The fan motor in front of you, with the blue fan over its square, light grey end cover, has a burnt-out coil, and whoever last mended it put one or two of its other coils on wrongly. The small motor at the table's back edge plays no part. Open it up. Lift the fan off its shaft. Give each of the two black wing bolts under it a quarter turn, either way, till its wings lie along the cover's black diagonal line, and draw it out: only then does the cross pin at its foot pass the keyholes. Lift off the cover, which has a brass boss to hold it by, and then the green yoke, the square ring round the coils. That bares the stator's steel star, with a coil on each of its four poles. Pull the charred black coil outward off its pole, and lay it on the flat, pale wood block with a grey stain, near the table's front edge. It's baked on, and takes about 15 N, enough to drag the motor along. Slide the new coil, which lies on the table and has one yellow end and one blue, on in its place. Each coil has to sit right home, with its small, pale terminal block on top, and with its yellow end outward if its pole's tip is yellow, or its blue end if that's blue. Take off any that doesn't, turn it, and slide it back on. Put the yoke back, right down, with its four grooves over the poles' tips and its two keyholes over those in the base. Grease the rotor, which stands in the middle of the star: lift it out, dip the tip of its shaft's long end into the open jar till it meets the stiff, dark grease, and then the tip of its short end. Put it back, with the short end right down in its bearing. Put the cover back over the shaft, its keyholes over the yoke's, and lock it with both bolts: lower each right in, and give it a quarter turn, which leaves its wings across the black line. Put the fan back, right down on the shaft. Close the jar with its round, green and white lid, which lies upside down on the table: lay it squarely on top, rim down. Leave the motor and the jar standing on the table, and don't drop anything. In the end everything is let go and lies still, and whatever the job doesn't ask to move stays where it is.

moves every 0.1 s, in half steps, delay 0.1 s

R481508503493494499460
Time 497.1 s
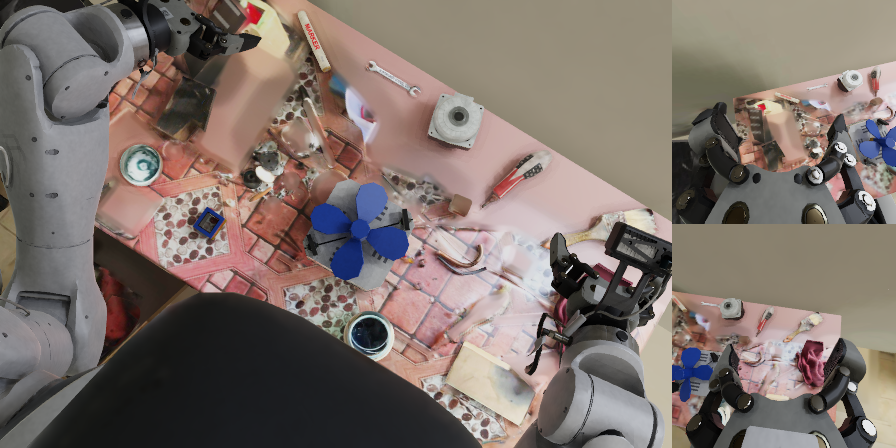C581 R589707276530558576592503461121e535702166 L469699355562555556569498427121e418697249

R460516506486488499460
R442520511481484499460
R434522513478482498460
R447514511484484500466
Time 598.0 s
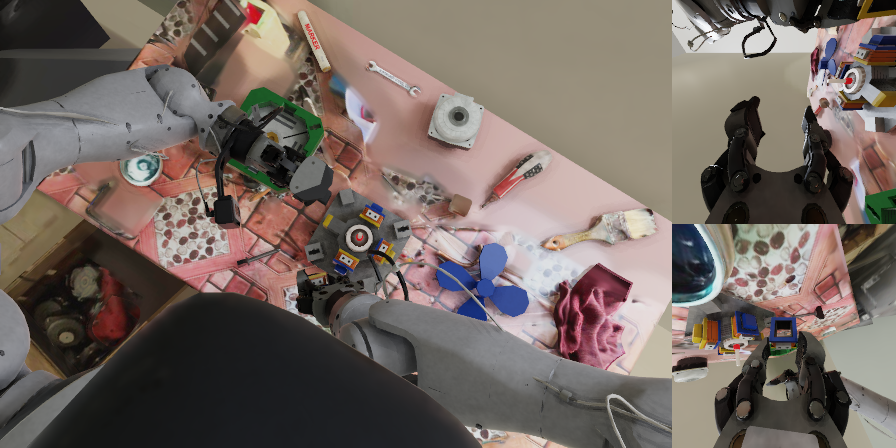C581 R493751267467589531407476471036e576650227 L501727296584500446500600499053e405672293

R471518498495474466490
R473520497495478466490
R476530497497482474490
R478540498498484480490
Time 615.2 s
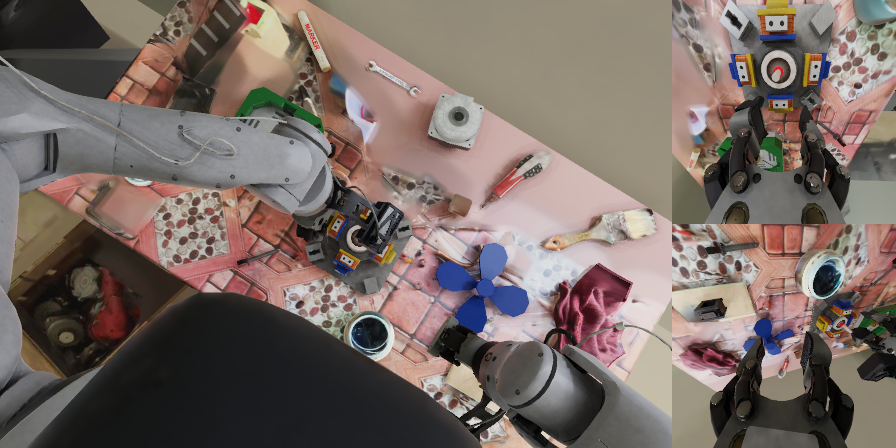C581 R544737245475595516420470552052e600627188 L501753292522597488453500412044e414665301

L472494549501482506500
L473500554501480506500
L468502558500476509500
L467502561502476508500
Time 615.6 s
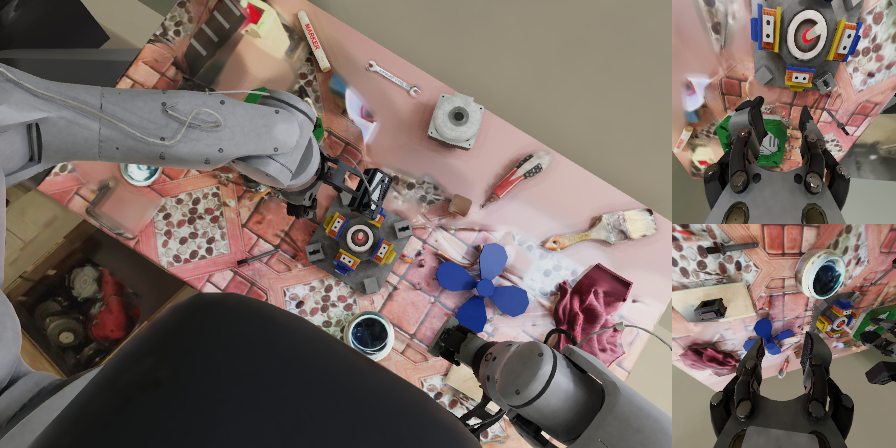C581 R544737245475595516420470552052e600627188 L495753303518598491467498406044e410663301

L470502558501476506500e488502495
L466502562502474508500e490504494
L469504556502478508500
L470504553502478508500
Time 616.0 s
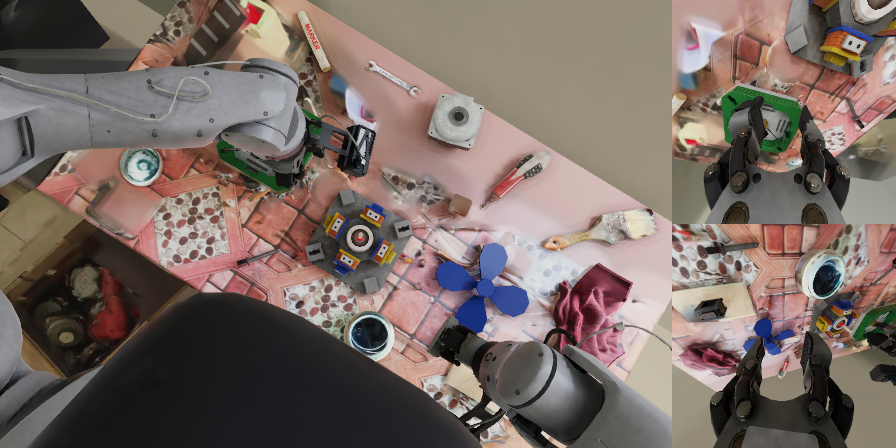C581 R544737245475595516420470552052e600627188 L489753314514599495482498402044e408662301

L465504560500474509500
L470502558501478506500
L469500560502476508500
L466502562500474509500
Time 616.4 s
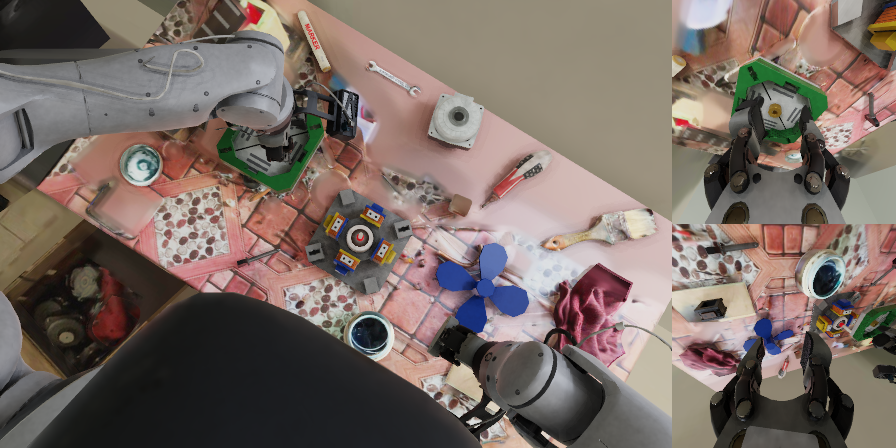C581 R544737245475595516420470552052e600627188 L482754325509600497499497400044e408662302

L472500557501478506500
L474500548501480506500
L478502544501482506500
L479500541501484506500
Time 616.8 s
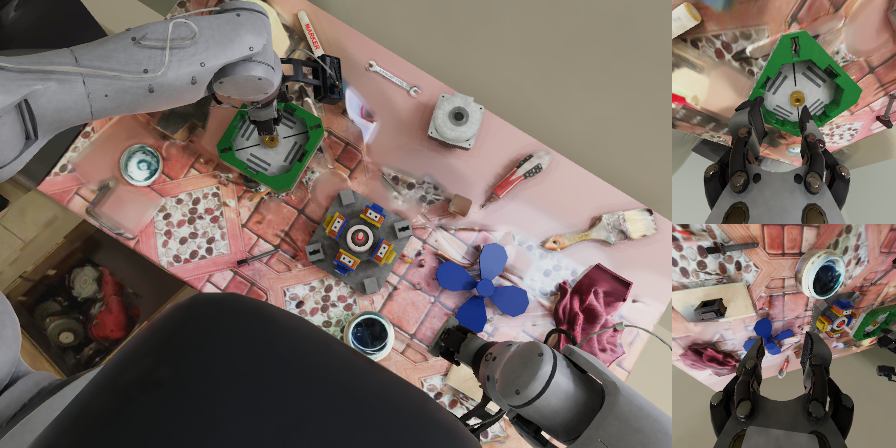C581 R544737245475595516420470552052e600627188 L476755335504600499514499401044e409661302

L484500534500486504500
L489500526501488502500
L491500521501492502500
L493498515501494502500
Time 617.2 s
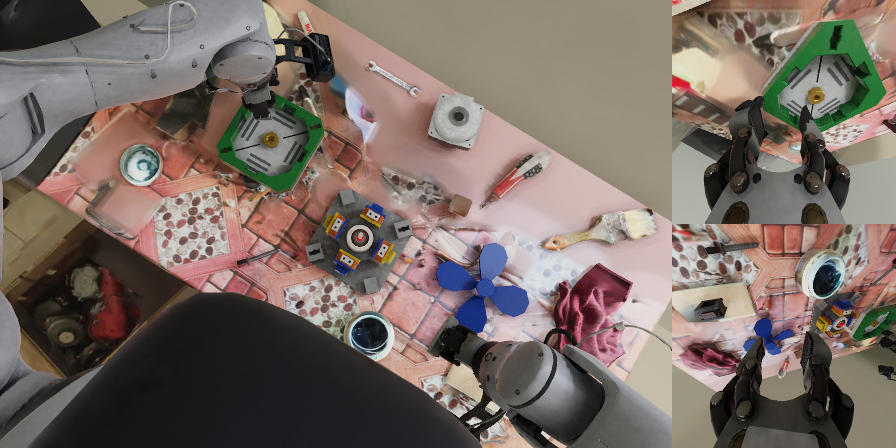C581 R544737245475595516420470552052e600627188 L473755341502600500522500402044e411661303

L493498515501494502500
L494500515500494500500
L493500515498494501500
L494498515499494503500
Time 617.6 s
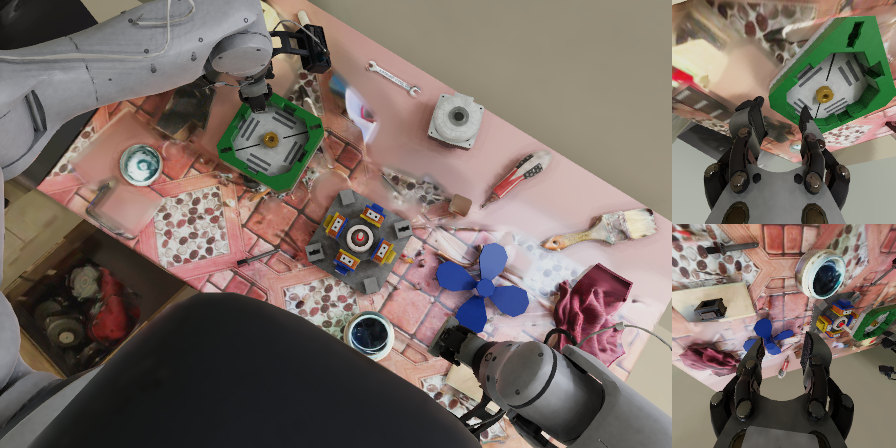C581 R544737245475595516420470552052e600627188 L471756343501600500526500403044e411661303

L497498511
L501498506
hold
hold
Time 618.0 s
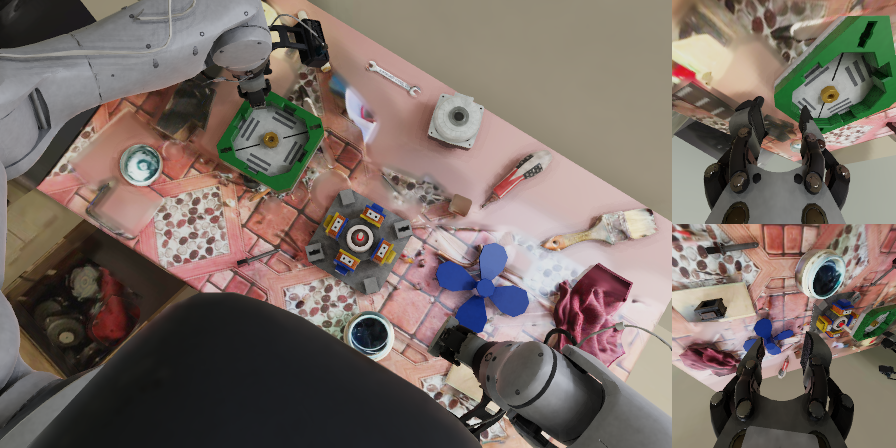C581 R544737245475595516420470552052e600627188 L471755344500600500527500404044e413661303

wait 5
L502520499
L502540499
L497548495
L494546494
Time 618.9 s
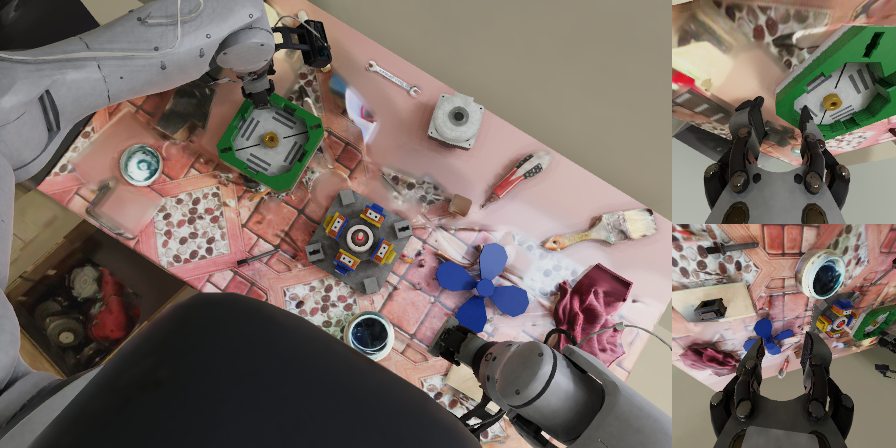C581 R544737245475595516420470552052e600627188 L472761345500600500527500404044e415663303

L496526497500500500460
L498510496500500500460
L497502499500500500470
L497502499500500500473
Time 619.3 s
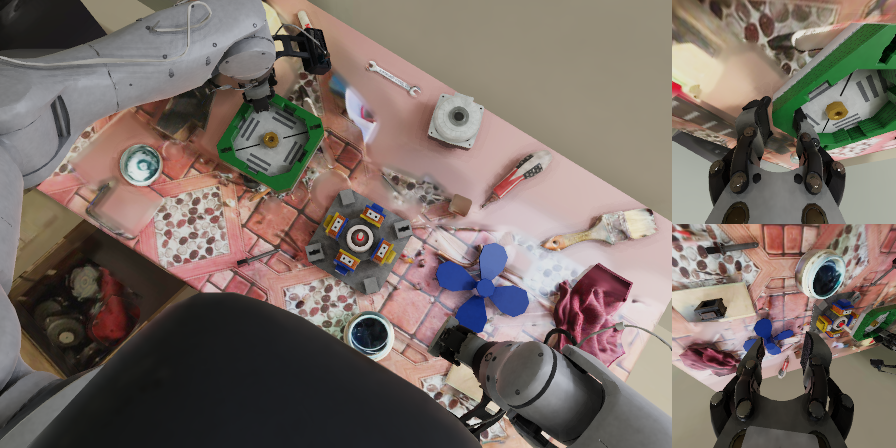C581 R544737245475595516420470552052e600627188 L472764345501600500527500404028e416664302

L497502499501500502473
L497502499501500502473
L497484499
L497468499
L501456502
L504454503
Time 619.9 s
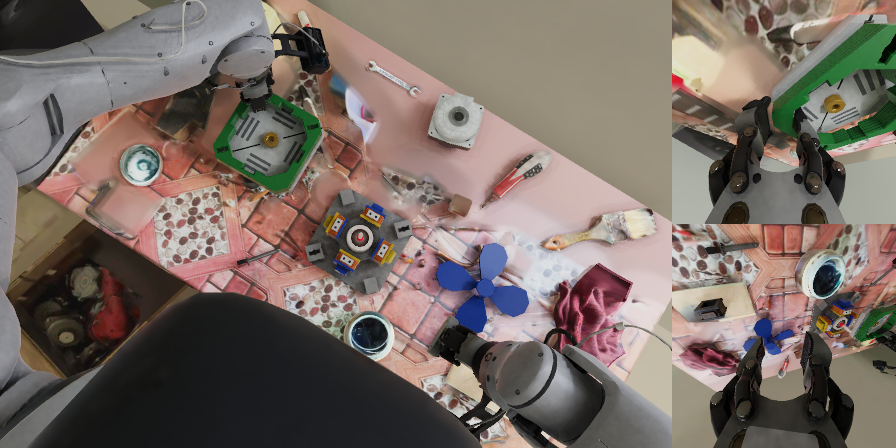C581 R544737245475595516420470552052e600627188 L471759344499600500527500404028e414663302

L504472503
L503490501
hold
hold
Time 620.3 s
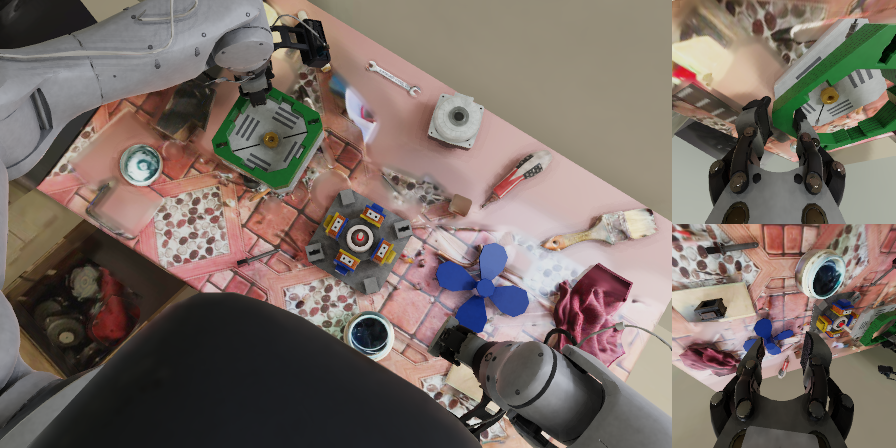C581 R544737245475595516420470552052e600627188 L471756344500600500527500404028e412661303

hold
hold
L510488490
L518476479
L538454461
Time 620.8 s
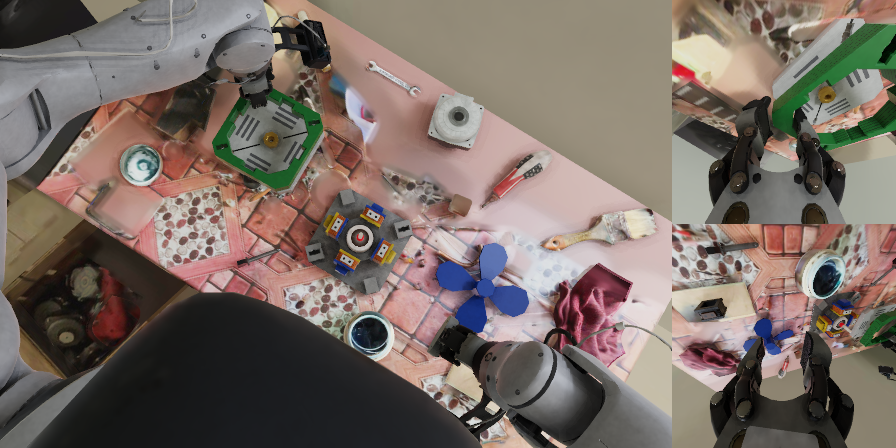C581 R544737245475595516420470552052e600627188 L473754342499600500528500404028e412660303

L550440450
L561438441
L560444440
L559466440
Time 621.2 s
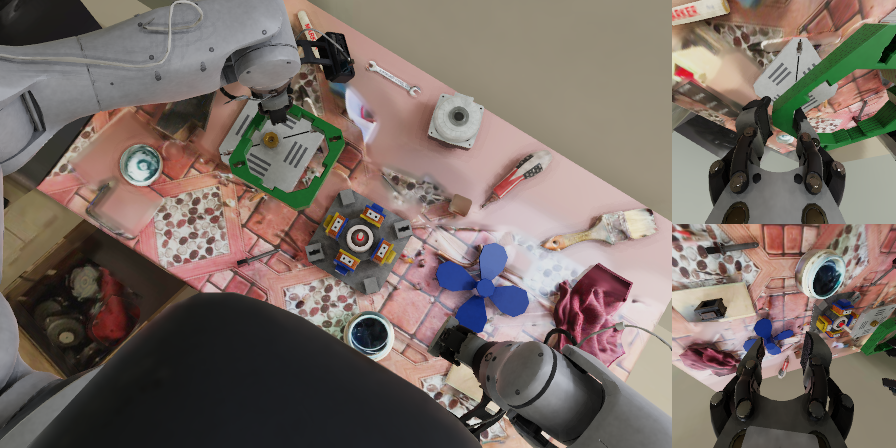C581 R544737245475595516420470552052e600627188 L483742331499600500528501404028e412659304

L556482444500502496490e526490511
L545492453e525486512
L542498456
L549504448
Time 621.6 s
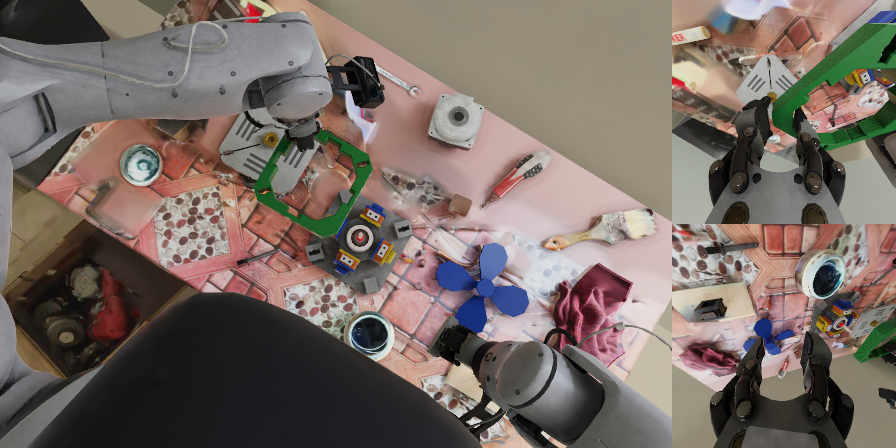C581 R544737245475595516420470552052e600627188 L492740321500600500529500404028e417658305

L548506446
L542508452e537496505
L535510460e536490508
L528508468
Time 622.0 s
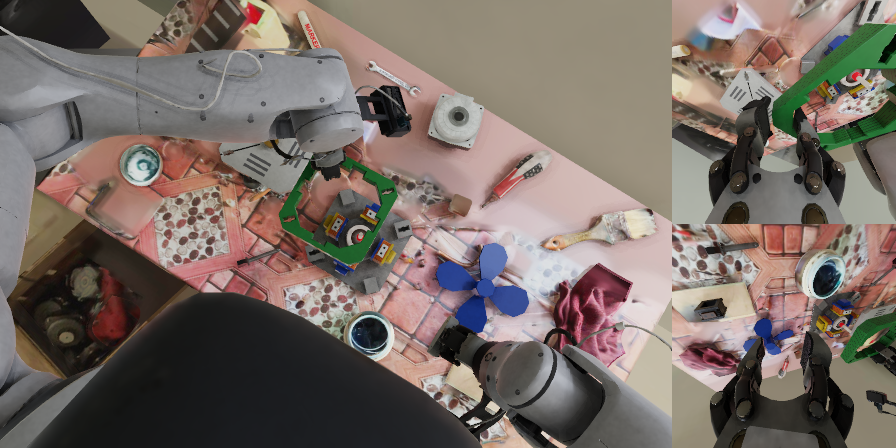C581 R544737245475595516420470552052e600627188 L501741311501600500528500404028e424659306

L525506475
L521506480
L512504489e517486507
L509504491e515480510
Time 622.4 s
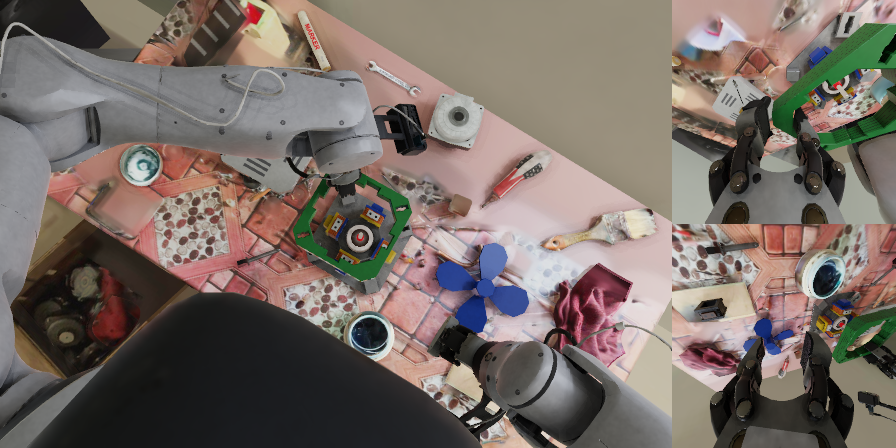C581 R544737245475595516420470552052e600627188 L505742306501600499528499404028e428659306

L509502495
L512502493
L511504492
L511504492
